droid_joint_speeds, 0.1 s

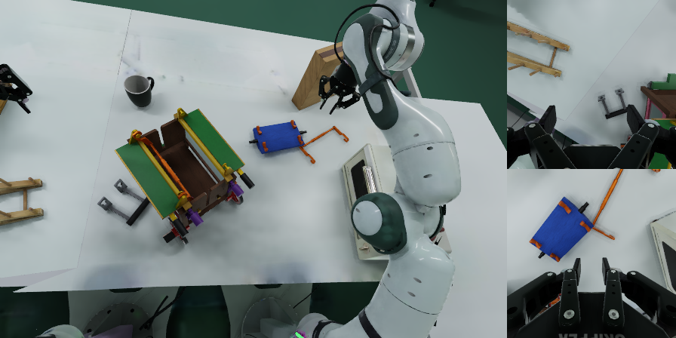R joints -11 48 22 -36 -10 72 34, 694 -373 242, -17 9 -98, -48 -88 0, 33. L joints -12 -14 10 -108 2 93 -37, 475 420 354, 0 0 -100, 63 -78 0, 85. Camera 150 11 868, 43 -18 -89, -2 -98 19

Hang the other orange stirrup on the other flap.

[-0.14, -0.13, -0.09, -0.51, -0.01, 0.47, 0.28, 0.61, 0.00, 0.00, 0.00, 0.00, 0.00, 0.00, 0.00, 0.03]
